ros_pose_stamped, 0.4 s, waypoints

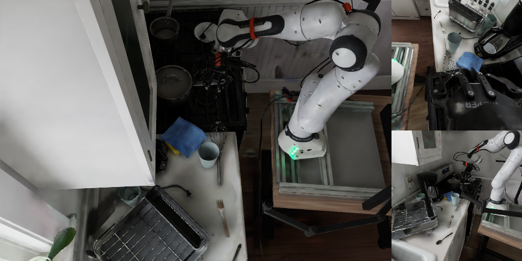R 397 -69 224, 18 62 -77, 98 -9 15, 29. Camera 399 749 1418, 4 -47 -88, -100 -7 0
pose: {position: {x: 0.3973, y: -0.0692, z: 0.2245}, orientation: {x: -0.678, y: -0.651, z: -0.295, w: 0.171}}
gripper: {position: 0.0288}

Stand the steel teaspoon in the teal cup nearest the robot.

pose: {position: {x: 0.3781, y: 0.1194, z: 0.2184}, orientation: {x: -0.661, y: -0.623, z: -0.319, w: 0.271}}
gripper: {position: 0.0328}
